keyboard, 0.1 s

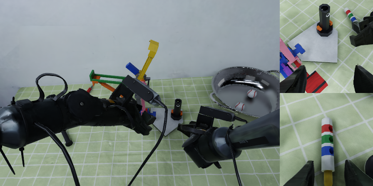R 180 522 340, 30 67 68, 92 0 -40, 29. L -10 376 297, 56 69 47, 65 -1 -76, 48. Camera 547, -5 70 71, 100 7 0

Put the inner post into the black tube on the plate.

R> d1 f2 w2 x1
